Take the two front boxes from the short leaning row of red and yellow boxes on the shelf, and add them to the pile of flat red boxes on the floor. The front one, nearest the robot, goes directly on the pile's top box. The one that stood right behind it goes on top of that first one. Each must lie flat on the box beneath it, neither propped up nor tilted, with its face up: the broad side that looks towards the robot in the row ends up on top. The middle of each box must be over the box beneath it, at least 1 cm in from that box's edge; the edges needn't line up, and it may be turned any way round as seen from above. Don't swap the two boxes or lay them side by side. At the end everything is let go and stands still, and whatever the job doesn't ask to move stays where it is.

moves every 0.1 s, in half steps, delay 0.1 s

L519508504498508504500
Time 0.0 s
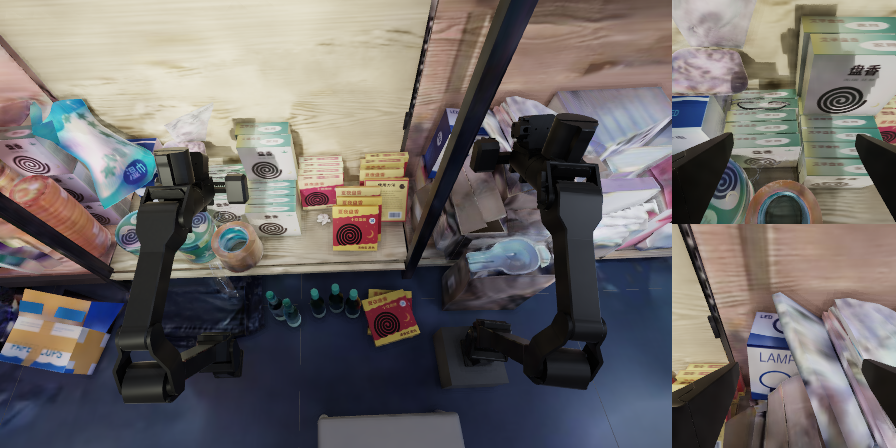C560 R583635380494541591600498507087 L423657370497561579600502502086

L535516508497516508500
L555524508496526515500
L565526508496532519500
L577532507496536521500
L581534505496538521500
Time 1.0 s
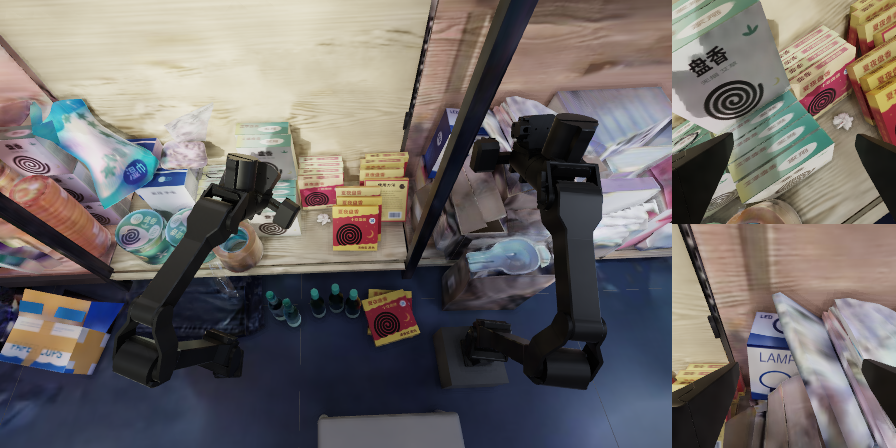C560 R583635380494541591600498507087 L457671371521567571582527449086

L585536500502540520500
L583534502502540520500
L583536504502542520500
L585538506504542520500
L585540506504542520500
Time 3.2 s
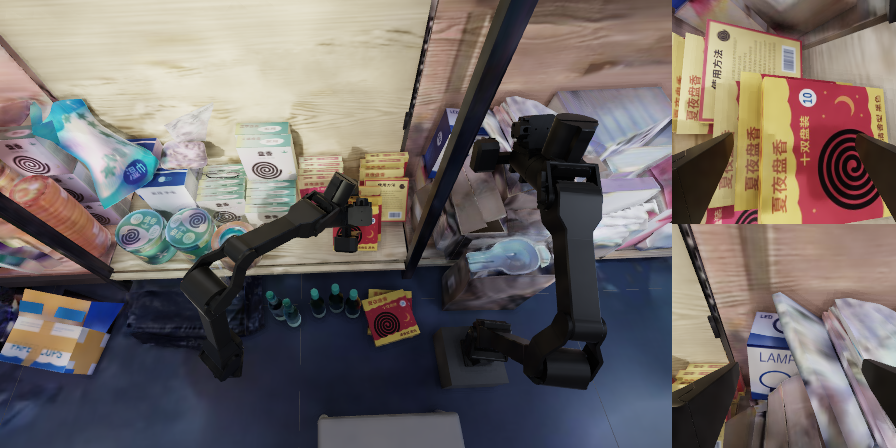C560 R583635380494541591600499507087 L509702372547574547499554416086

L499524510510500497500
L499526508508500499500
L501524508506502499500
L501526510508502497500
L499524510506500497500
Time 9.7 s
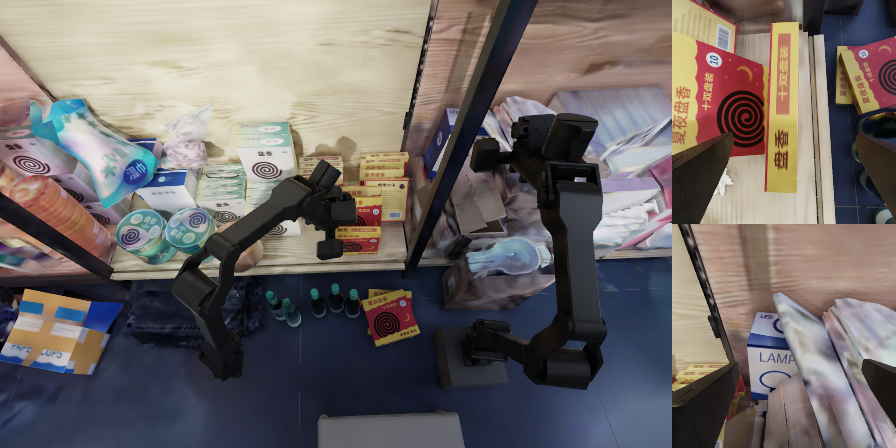C560 R583635380494541591600499507087 L499697356547588510500511401081

L493508507494500501500
L491508505494500501505
L493506505
L494506503496500500500
L494506503
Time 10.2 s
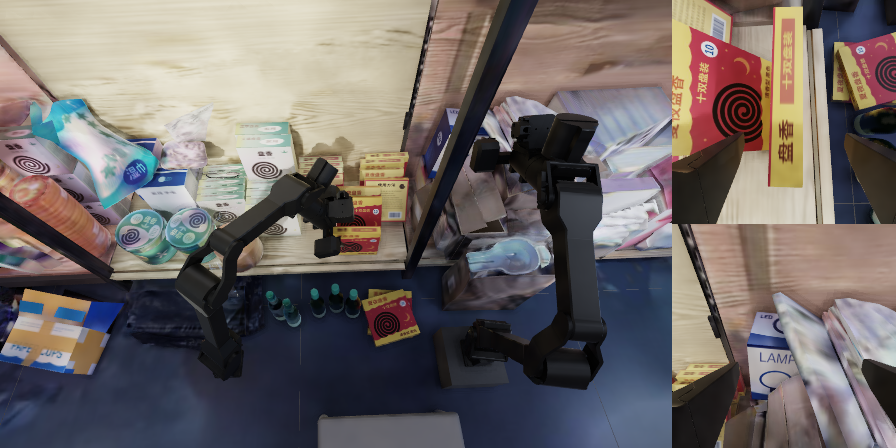C560 R583635380494541591600499507087 L497699357547588506500507400071

L495504505496500500500
L495504505496500500481
L496506504496500500481
L494506503496500500492
L494506503496500500509
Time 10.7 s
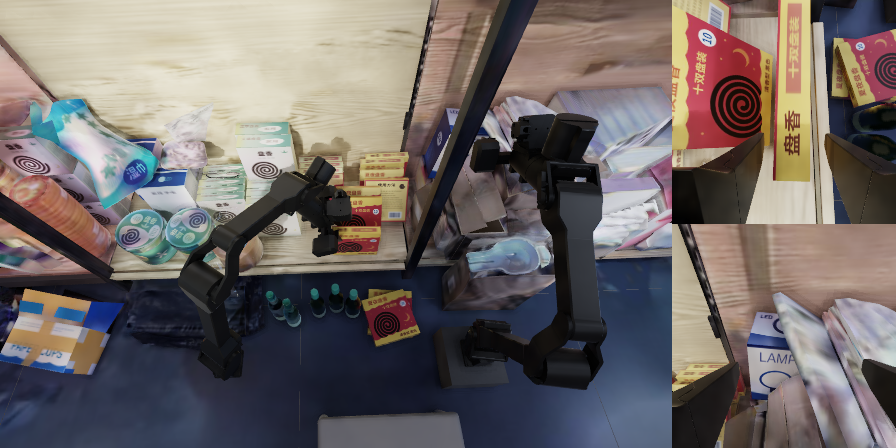C560 R583635380494541591600499507087 L496701358546589503501503400049

L496506502
L496508502496500500500
L495506505
L496504504
L498500502500500500460
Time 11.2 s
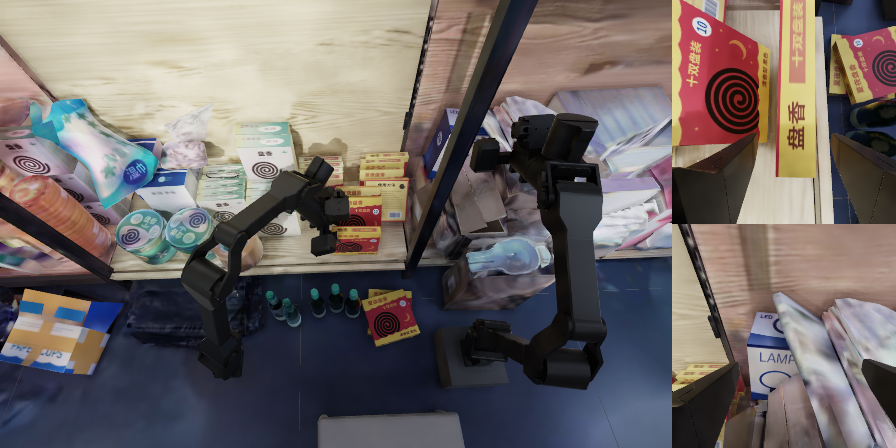C560 R583635380494541591600499507087 L495703358546589500501500400051

L500500500498500500460
L500498500500500500473
L500500500500500500493
hold
hold
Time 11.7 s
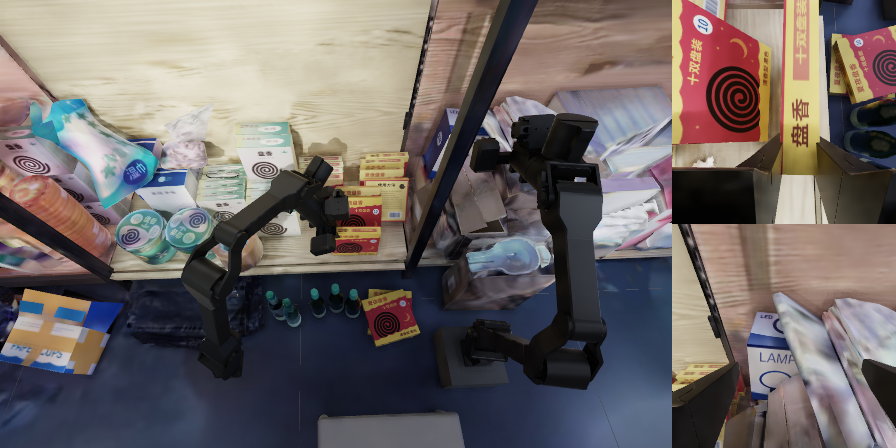C560 R583635380494541591600499507087 L494703358546589500501500400015

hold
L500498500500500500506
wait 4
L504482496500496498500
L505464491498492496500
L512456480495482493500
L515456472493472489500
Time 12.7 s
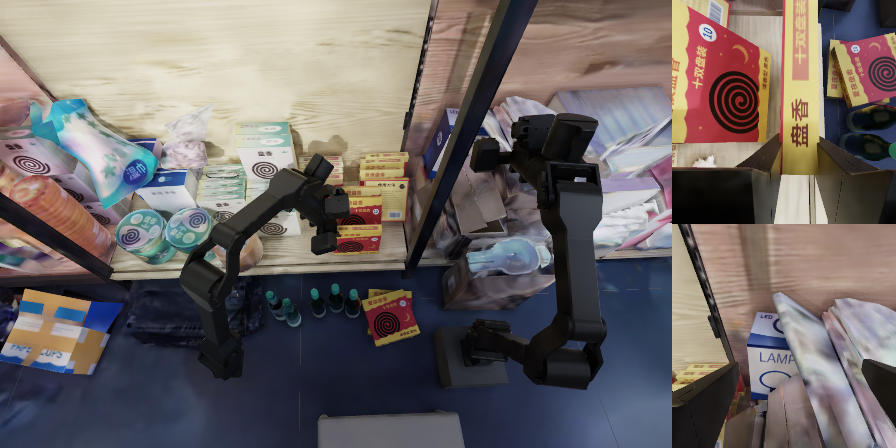C560 R583635380494541591600499507087 L495699357547588501505499400015

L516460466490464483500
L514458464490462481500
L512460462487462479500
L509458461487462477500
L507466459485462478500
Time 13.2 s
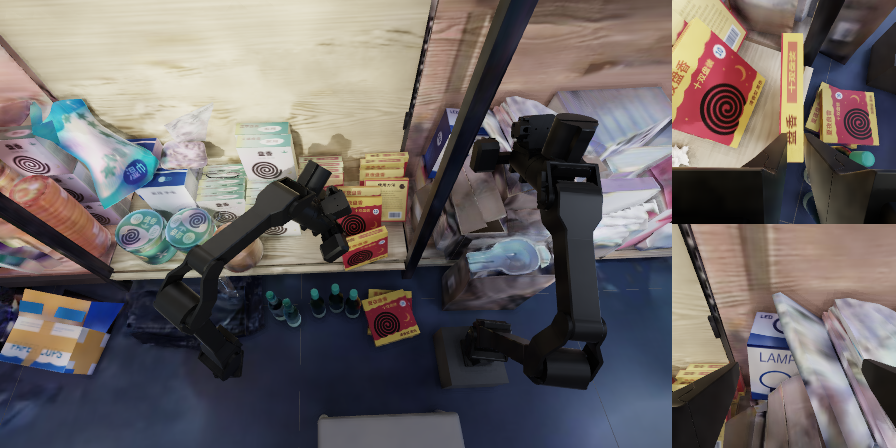C560 R583635380494541591600499507087 L499688349557581510534488407009

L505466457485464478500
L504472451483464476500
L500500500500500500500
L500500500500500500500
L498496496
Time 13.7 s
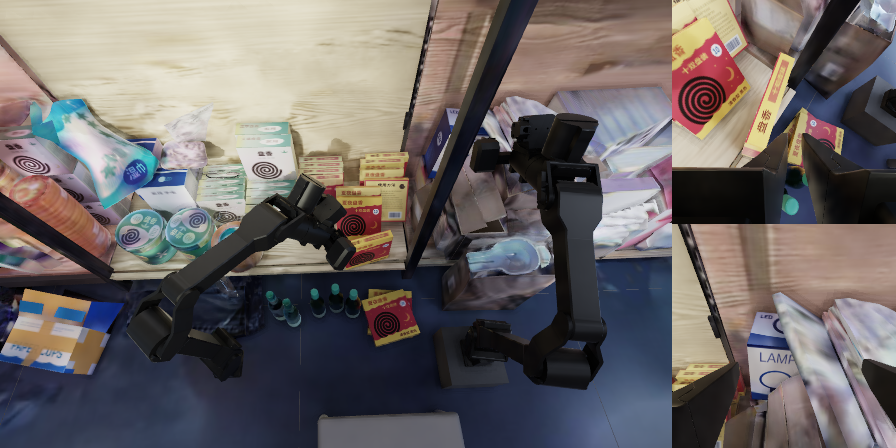C560 R583635380494541591600499507087 L500682342564575517550476417010

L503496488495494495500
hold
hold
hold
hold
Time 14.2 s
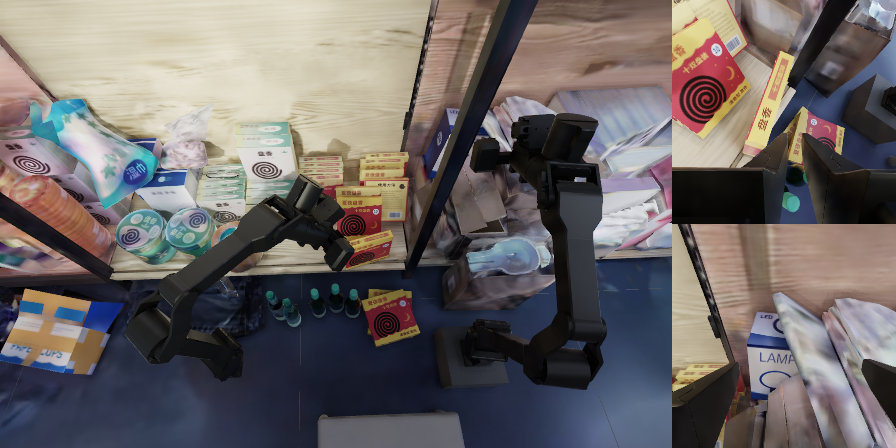C560 R583635380494541591600499507087 L500682341565574518551474418010

L500510502503504508540
L500520504508510513540
L500512504507508509540
L500512504505508509540
L500516504505508511526
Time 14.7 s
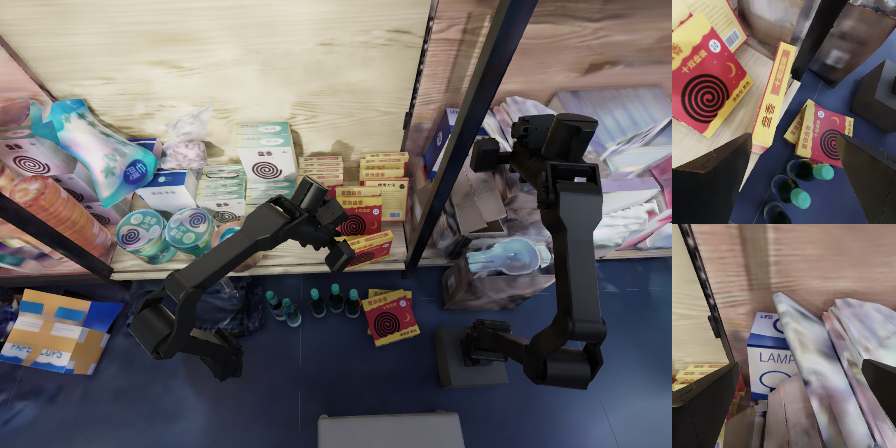C560 R583635380494541591600499507087 L500685341561577517548480415068

L498518504508510513509
L500514504505508511500
L500512504505508509500
L500512504505508509500
L498512502503508510500
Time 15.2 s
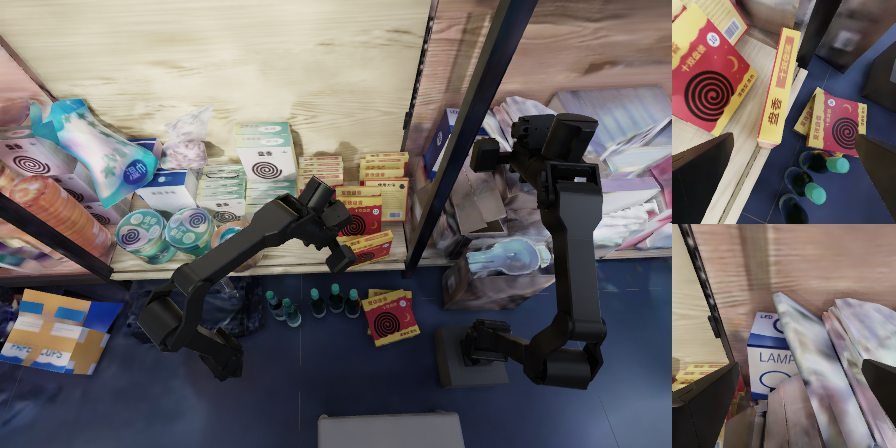C560 R583635380494541591600499507087 L500688342555582516544488411086

L498510502503508508500
L498508504505506507500
L500506502505506505500
L500506502503506506500
L500508502503506508500
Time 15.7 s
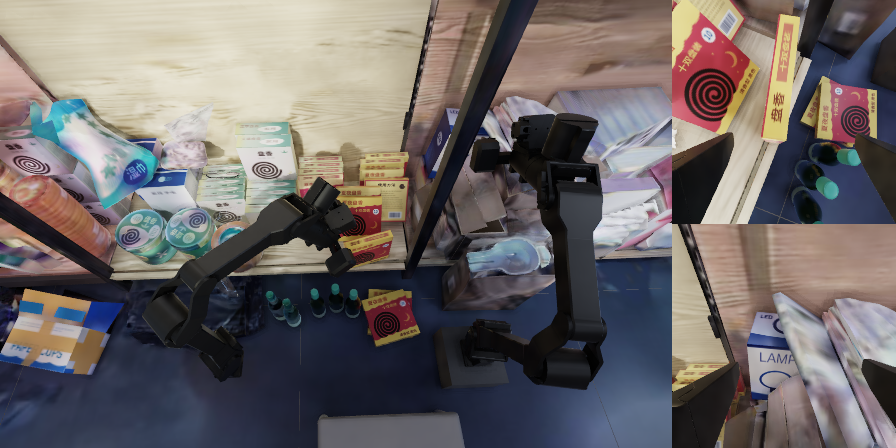C560 R583635380494541591600499507087 L500691343551585515538494408086

L500510502503506508500
L498508502503506508500
L498508502503506508500
L500506500502504504500
L500506500502506504500
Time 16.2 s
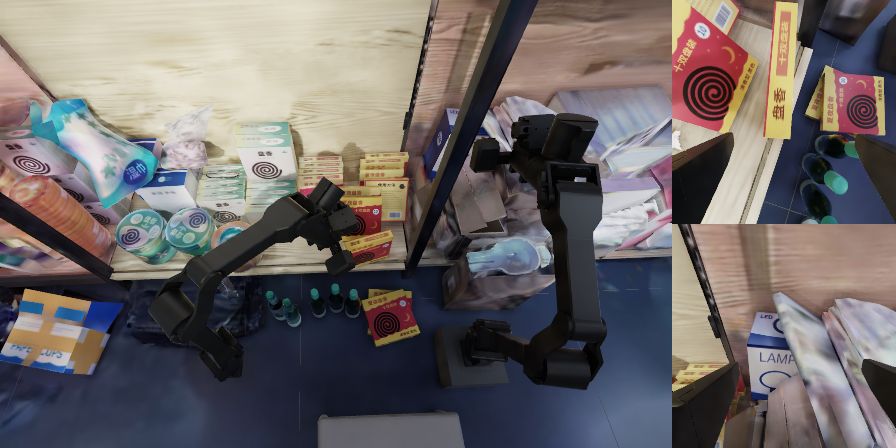C560 R583635380494541591600499507087 L499693343546588515533498406086

L498508502503506506500
L500508502503508508500
L500506502503506506500
hold
hold
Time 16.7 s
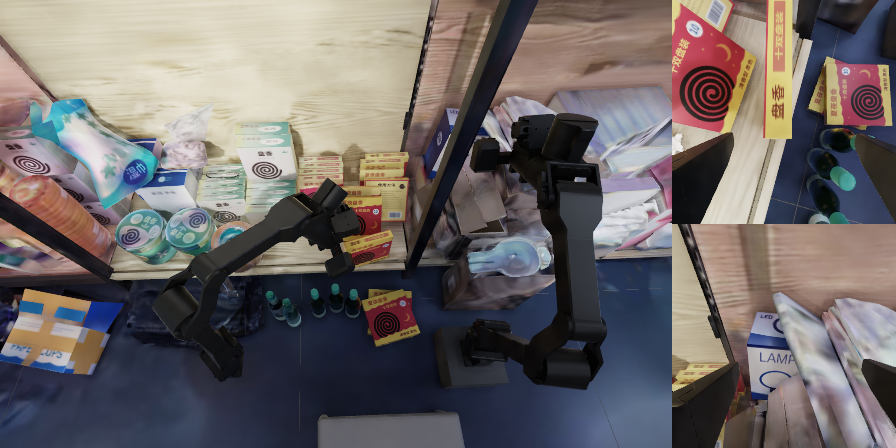C560 R583635380494541591600499507087 L499695343543589514529501404086

hold
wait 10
L502510504
L505514507
L507518507
L505516507
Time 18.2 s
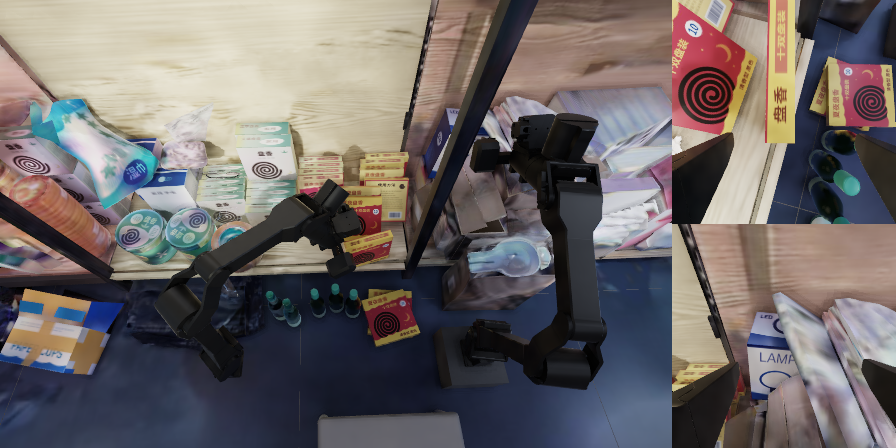C560 R583635380494541591600499507087 L500696344543589514529501404086

L505512507
L504512504
L503512506
L503512506
L504512504
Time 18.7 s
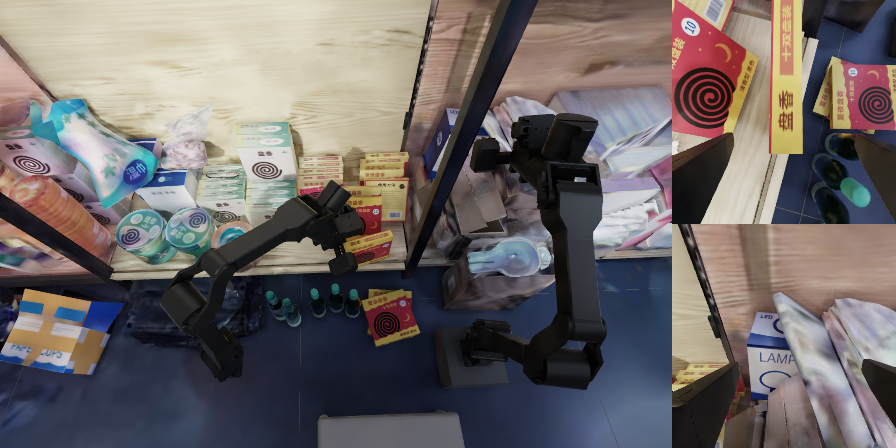C560 R583635380494541591600499507087 L501699346543589514529501404086

L504510504
L502510504
L502510504
L502506504
L502506504500500500474
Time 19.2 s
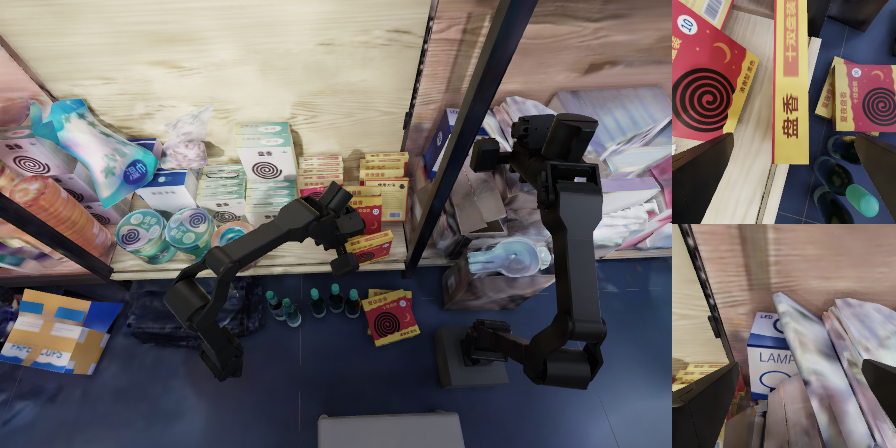C560 R583635380494541591600499507087 L502702347543589514529501404086

L502508504500500500474
L502510504500500500488
L502510504500500500509
L502510504
L502510504
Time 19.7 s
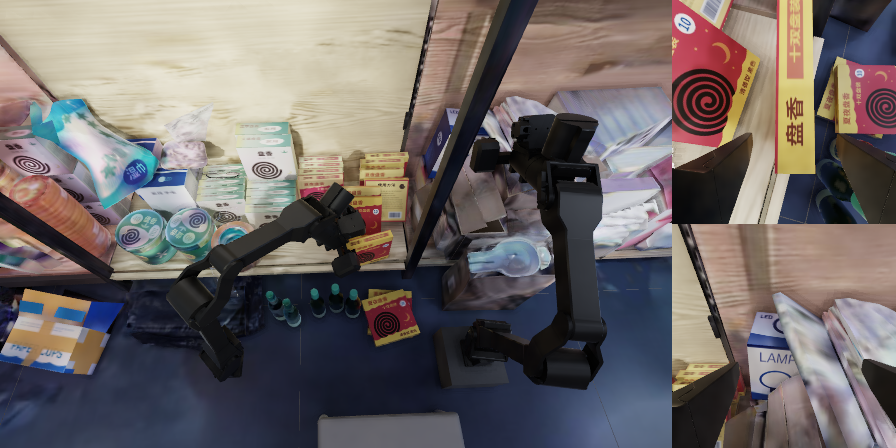C560 R583635380494541591600499507087 L503703347543589514529501404059

L502506502
L500502500500498500460
L500500500500500500460
L500500500498500500465
L500498500500500500486
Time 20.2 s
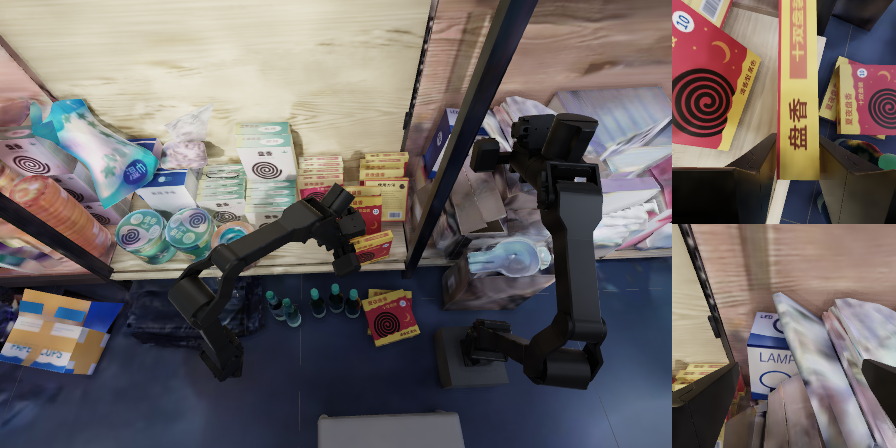C560 R583635380494541591600499507087 L503704348543589514529501404016

L500500500500500500494
L498502500500500500495
L500500500500500500495
L502500500500500500505
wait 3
L500482498498496496500
L502464498497492492500
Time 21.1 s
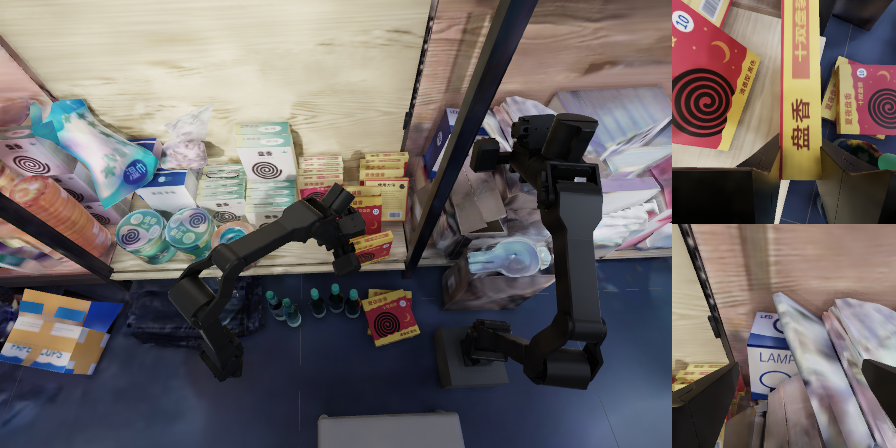C560 R583635380494541591600499507087 L503704348543589514529501404015

L501460494494484485500
L501464492493480479500
L496466486491474475500
L498466480489470471500
L497464474488468469500
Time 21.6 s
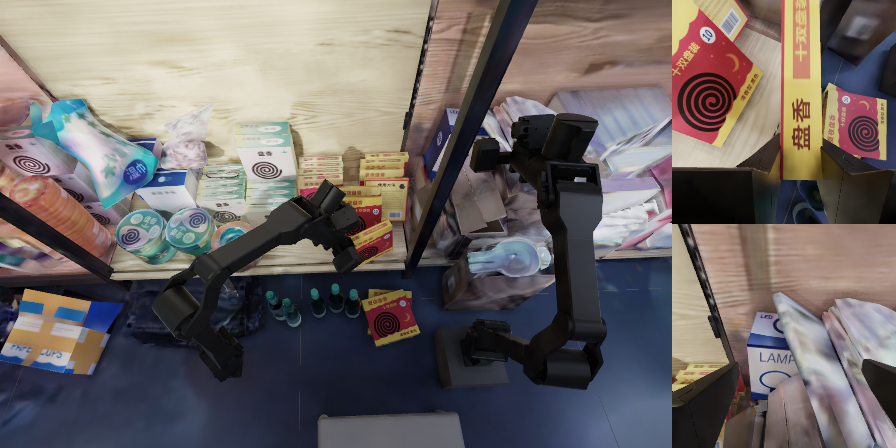C560 R583635380494541591600499507087 L503696346554583517544490411015

L496466470486468469500
L496466464486470469500
L497470458486470469500
L499478454484470470500
L498482452482470470500
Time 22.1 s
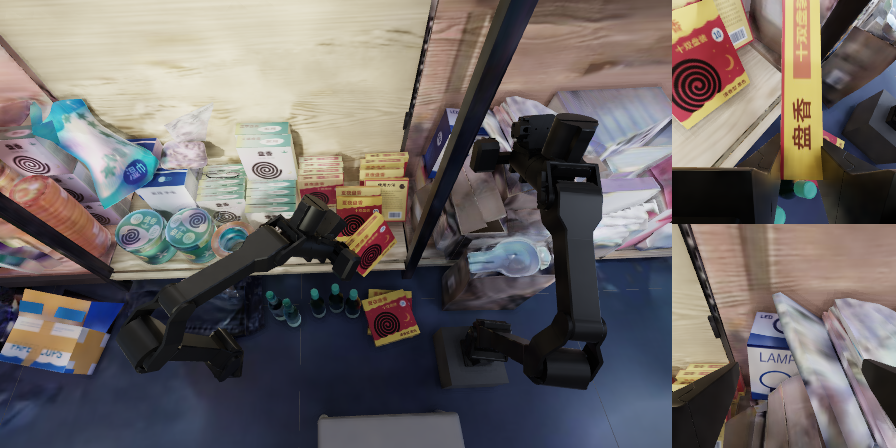C560 R583635380494541591600499507087 L503688337567569526562467428015

L502490447480472470500
L506496447478474470500
L512506444476476471500
L516512444476476471500
L521524443472478471500
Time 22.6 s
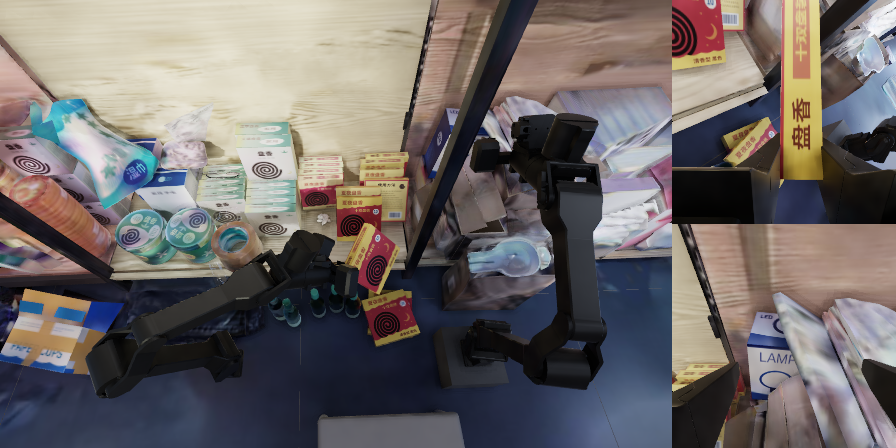C560 R583635380494541591600499507087 L504687324576557532565441452015

L528530446470478471500
L534542446469480473500
L542550443469482473500
L544566446469482473500
L546572450467484474500
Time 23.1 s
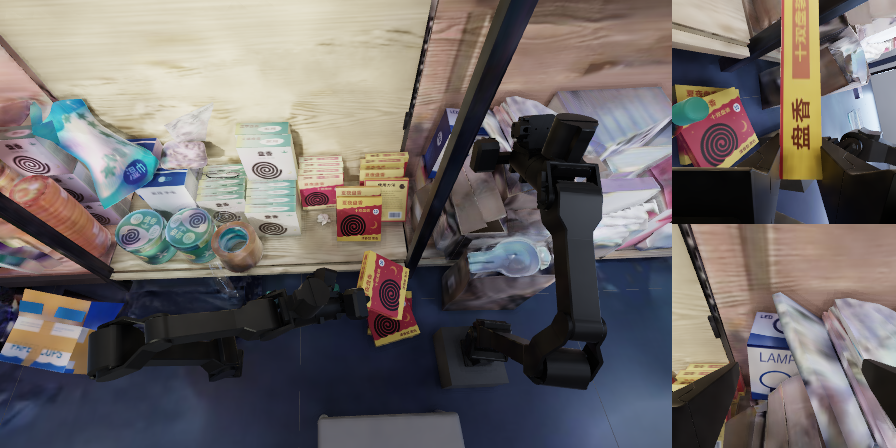C560 R583635380494541591600499507087 L514699308582547533554417484015

L540574461471486475500
L533574470473486477500
L520568486478488482500
L511560493480488484500
L504546498486492487500
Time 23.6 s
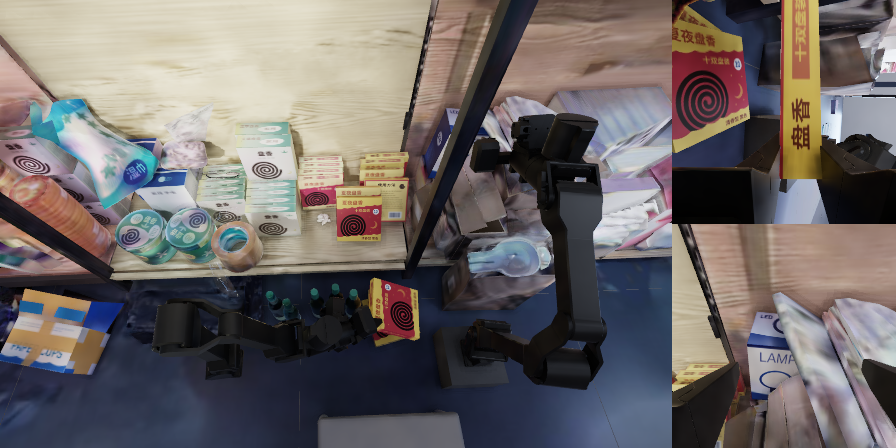C560 R583635380494541591600499507087 L520715302585540534540409507015

L500536498491494489500
L498518500493496493500
L498506500
hold
hold
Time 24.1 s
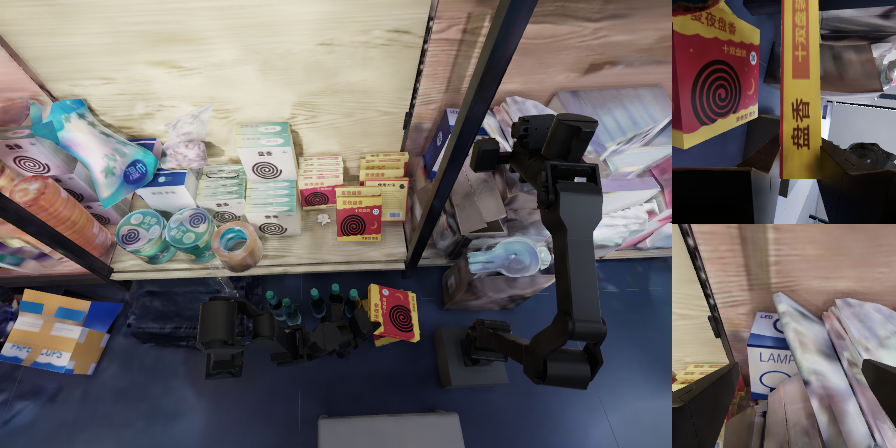C560 R583635380494541591600499507087 L520721302586537535534407515015

hold
L502512500
L502524496
L502522496502500500500
L500522498
L502524498
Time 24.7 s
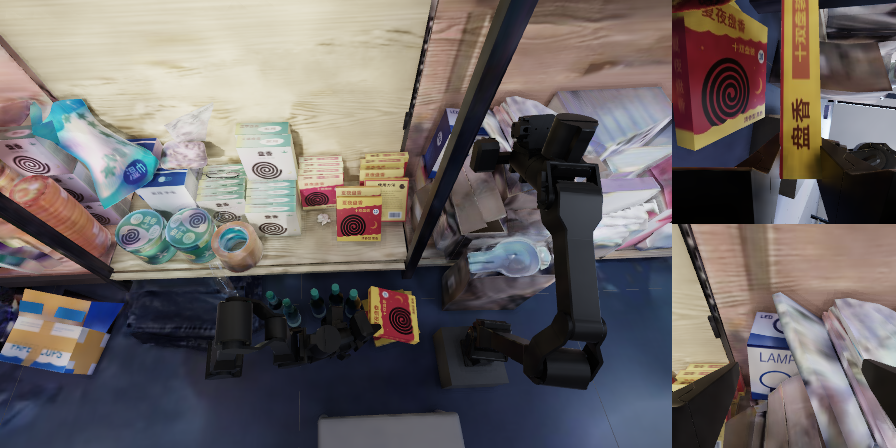C560 R583635380494541591600499507087 L520725301586537535534407514015

L502518498
L502516496
L502520496
L502512498
L502508498502500502500
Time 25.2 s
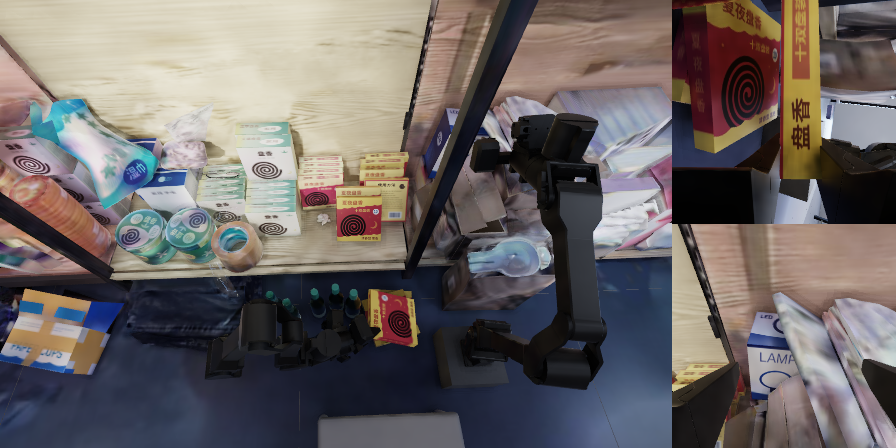C560 R583635380494541591600499507087 L521730300586537535534407514015

L502510498
L500508500500500500521
L500500500500500498521
L498502500500500500513
hold
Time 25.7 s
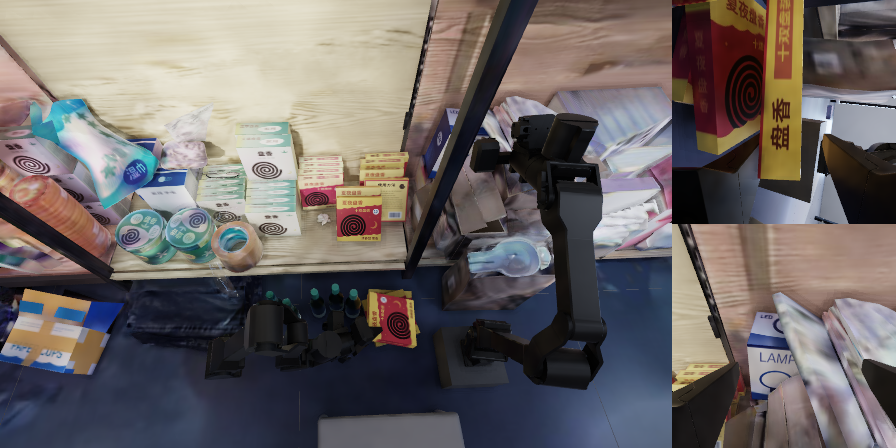C560 R583635380494541591600499507087 L521731300586536536534407513035

hold
hold
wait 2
L502504500498500502520
L502510500499500506520
L502512502497500506527
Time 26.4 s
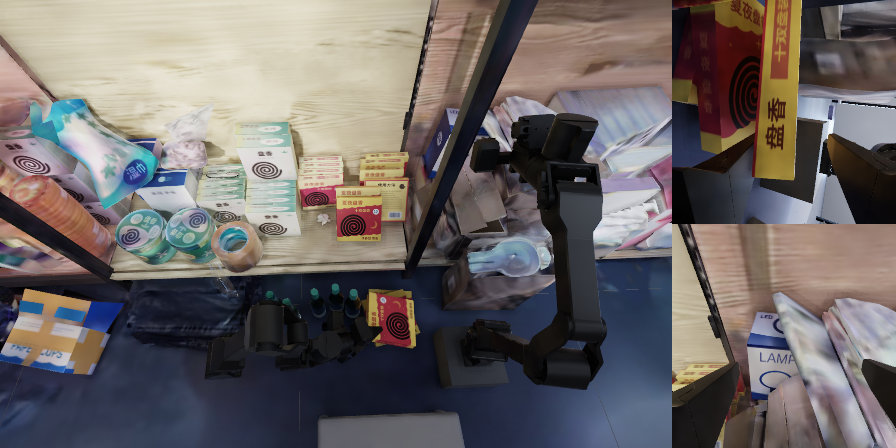C560 R583635380494541591600499507087 L521733300585539536536408513059

L502512502496500504515
L504512502498500504508
L504510502498500504500
L502508500498500504500
L502506500
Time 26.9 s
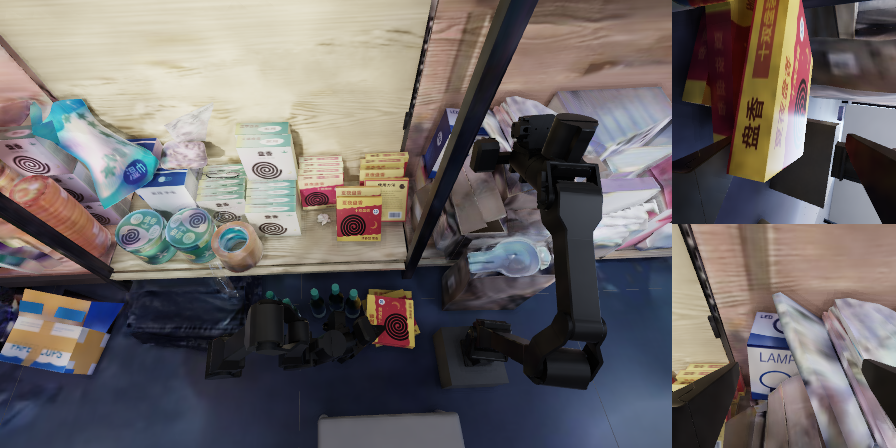C560 R583635380494541591600499507087 L521735300584543535540410515073

L502504500498500502513
L502506500498500502513
L502508502498500502505
L502508502498500504500
L504508502
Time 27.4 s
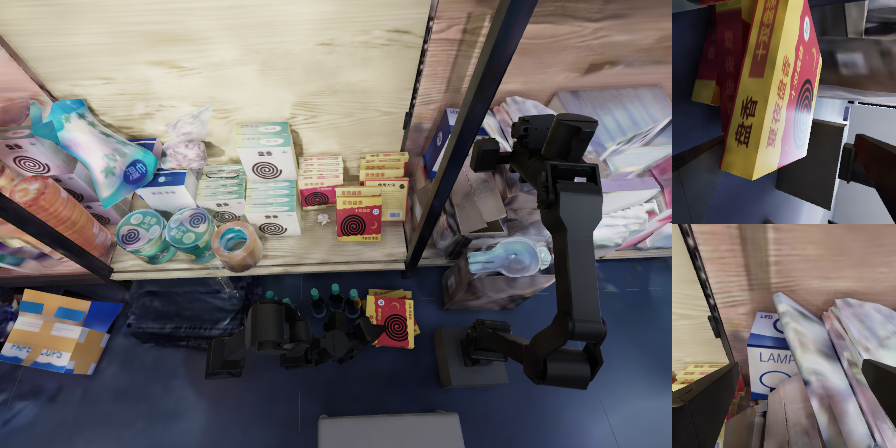C560 R583635380494541591600499507087 L521737300582545534542411516085

L502508502498498504500
L502506500
L502508500498500502500
L504508502498500502500
L502506502
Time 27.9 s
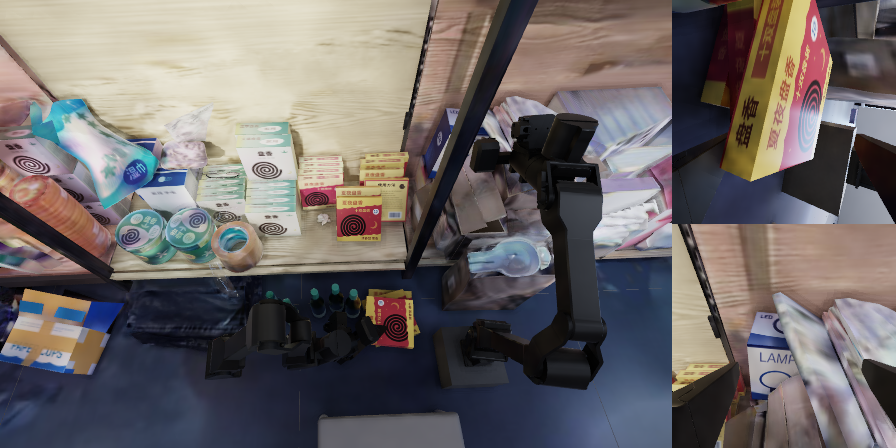C560 R583635380494541591600499507087 L521739300581548534545412517085

hold
hold
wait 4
L496498498498500502500
L489498495
L472496487498500504500
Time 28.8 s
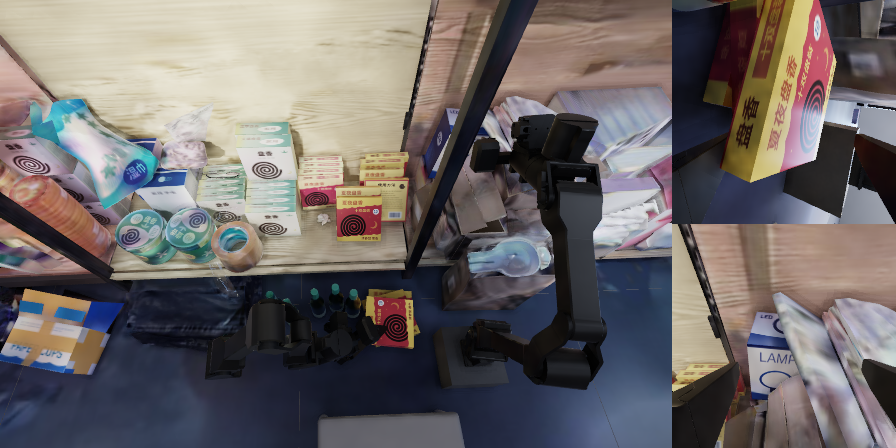C560 R583635380494541591600499507087 L521740300580550534546413518085

L459496481497500506500
L456472483498502514500
L458448487498502520500
L459424495511510527500
L460410501524518529500
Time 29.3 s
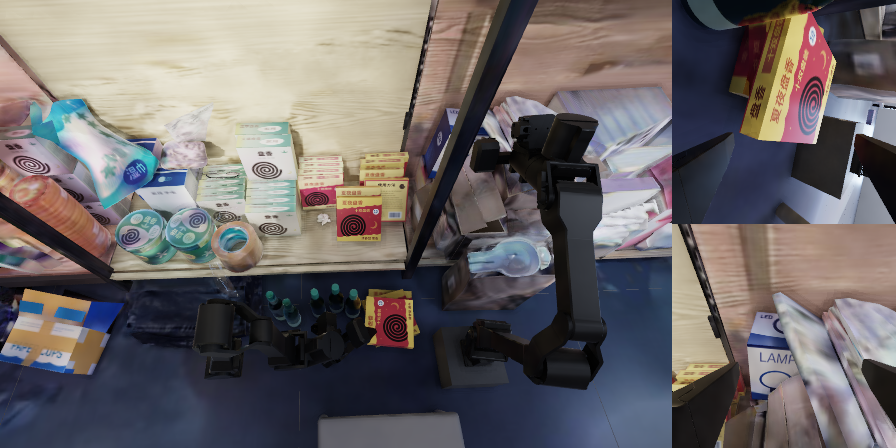C560 R583635380494541591600499507087 L512732297575558532555419518085

L461410511534522530500
L460414517536524528500
L461424525536524528500
L463432530536524528500
L474440537536526528500
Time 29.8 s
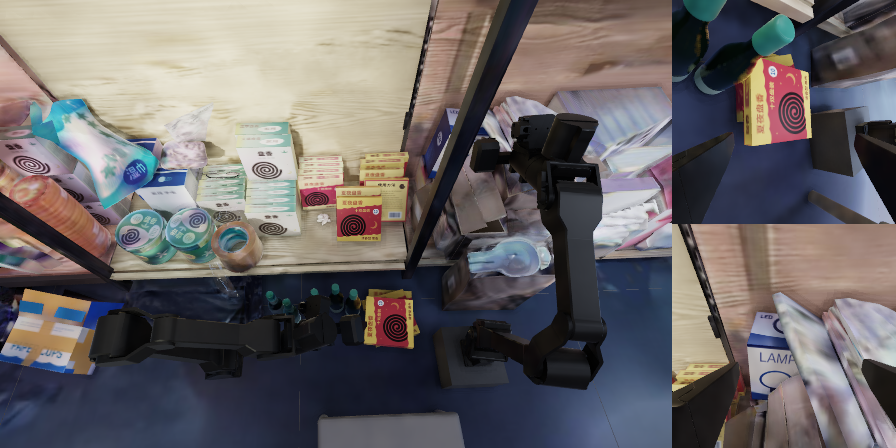C560 R583635380494541591600499507087 L502709302565567536575437481085

L481448541536526528500
L489456548534528528500
L496462551534530528500
L503470560534530528500
L509478561533530526500
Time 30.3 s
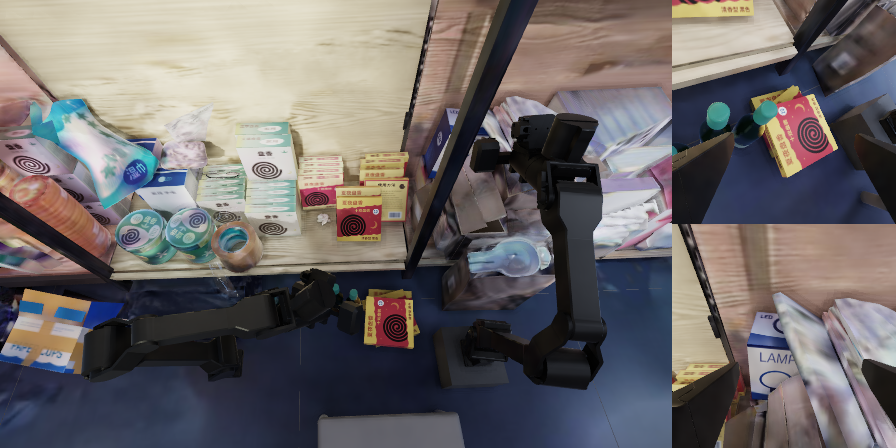C560 R583635380494541591600499507087 L500699314558570541578466447085

L512488571533530526500
L515494575531532527500
L514500581531532527500
L514506583531532527500
L512512585531532527500
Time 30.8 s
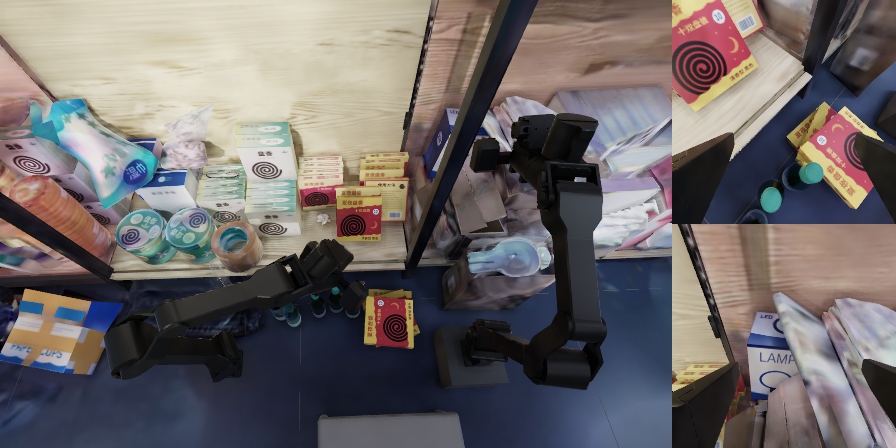C560 R583635380494541591600499507087 L503698331555572544565497424085

L510514587531532527500
L508514588529534527500
L508512588529534527500
L508510588529534527500
L510508587528532529500
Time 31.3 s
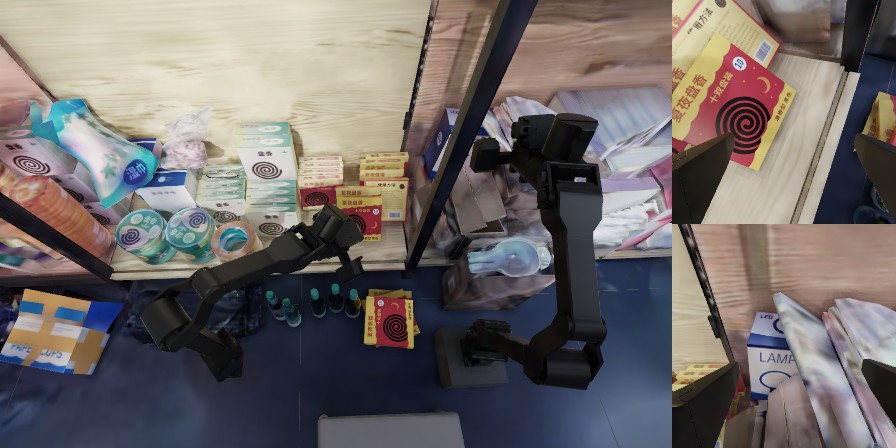C560 R583635380494541591600499507087 L505701353552572546538530412085

L514502583525528527500
L517500577521526526500
L520500566517524522500
L517498560514520520500
L515500545512516517500
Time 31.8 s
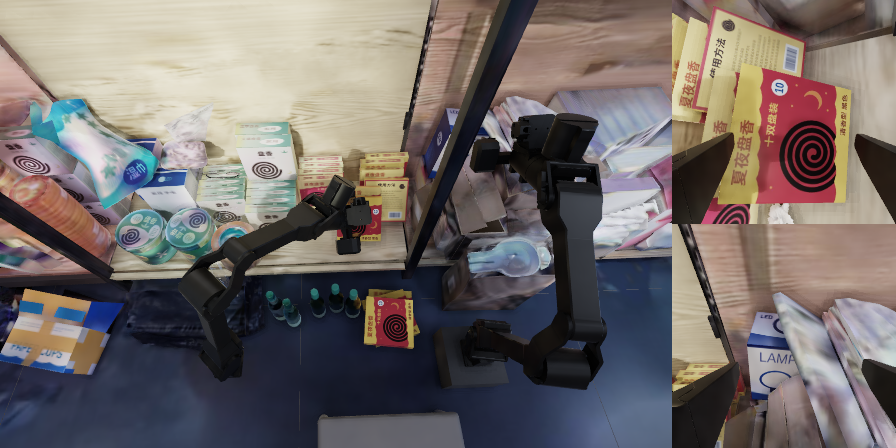C560 R583635380494541591600499507087 L509703373547574548508551414085

L512500535510512513500
L506500517505506505500
L503500506
hold
hold
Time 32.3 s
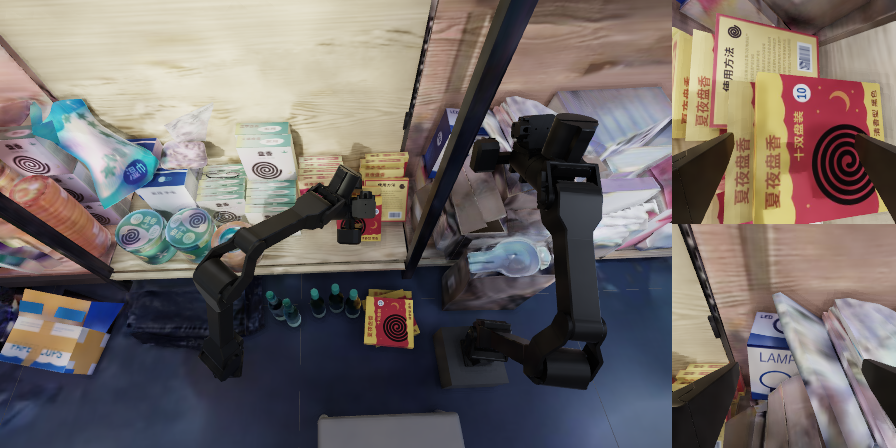C560 R583635380494541591600499507087 L511703378546574548498555417085

hold
L499510506504500500500
L499520512508500497500
L498524514508502497500
L496524517508502497500
L496524517510502497500
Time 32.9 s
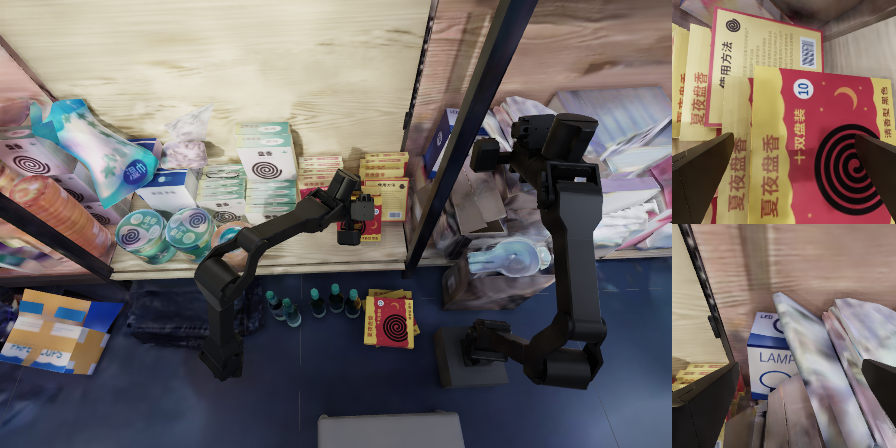C560 R583635380494541591600499507087 L511706381547571551499559419085

L499518510508502497500
L501514508
L501514506
L498514500
L499514494
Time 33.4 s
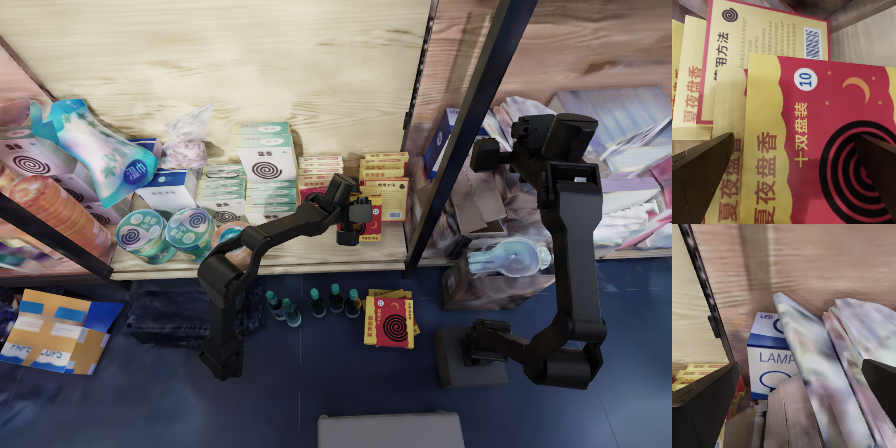C560 R583635380494541591600499507087 L511710383549568554500562422085

L500514486502500502500
L498510484506500501500
L496506482516498500500
L499498478522500499500
L499500478524500501500
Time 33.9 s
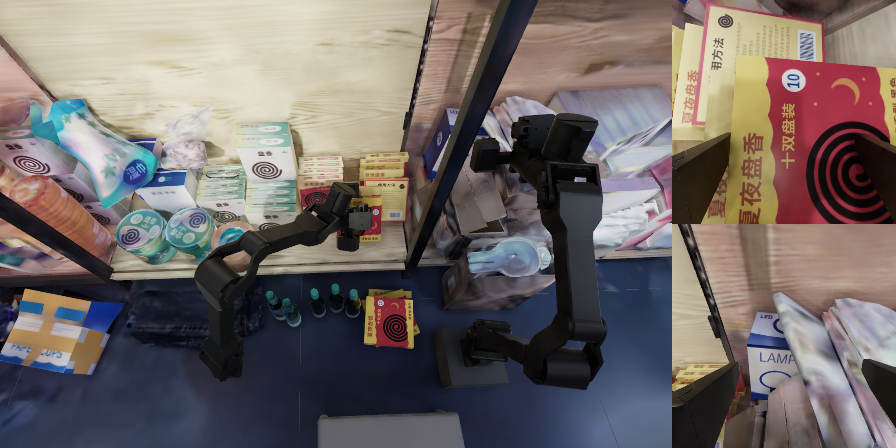C560 R583635380494541591600499507087 L511711380550563560500569427086

L499500476525500503500
L497502476525500503500
L497500476524500501500
L499504476524500501500
L497504478525500503500
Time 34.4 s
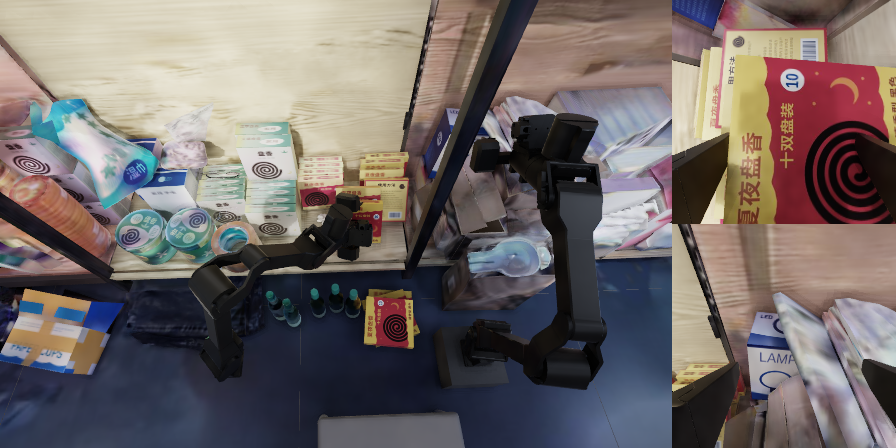C560 R583635380494541591600499507087 L511709375550548573500584445086

L499502478508500503500
L499502478492500501500
L499498478474500499500
L499496478462500500500
L500492480458502501500
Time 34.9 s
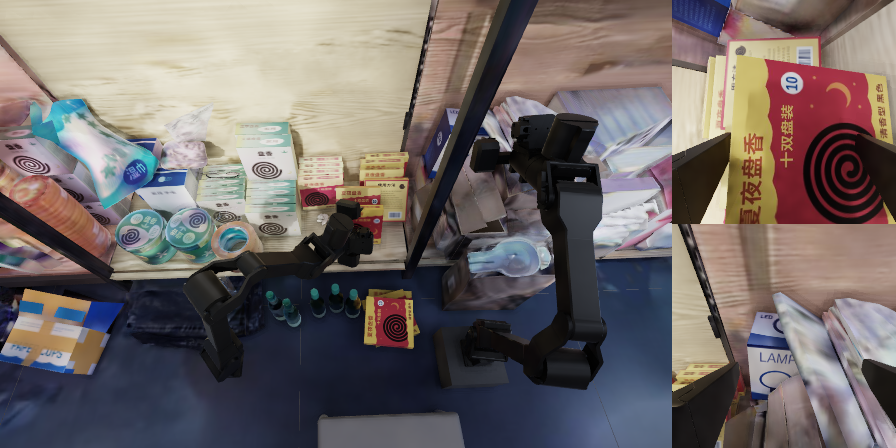C560 R583635380494541591600499507087 L511707370549552570500580440086

L498496480458502501500
L500492480458500501500
L499490478456500501500
L499488476458500501500
L501488472462502500500
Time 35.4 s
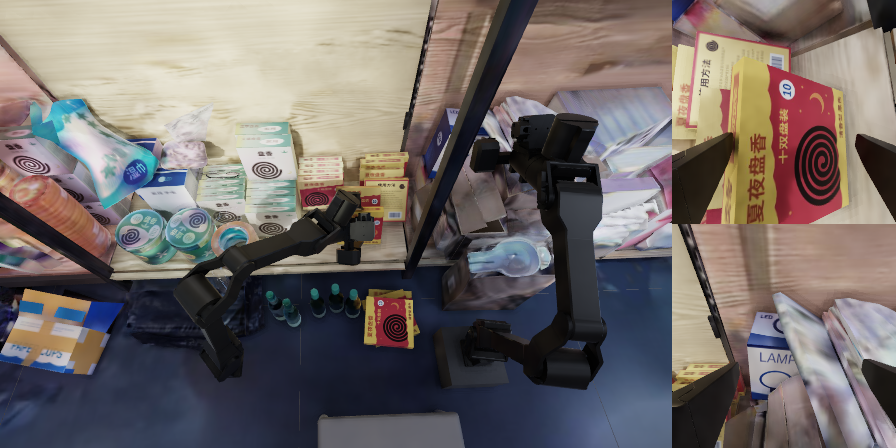C560 R583635380494541591600499507087 L511704365549572549500557418086

L500494480476500501500
L498498486484500500500
L498500486488500499500
L498498486488500499500
L500500486488500501500
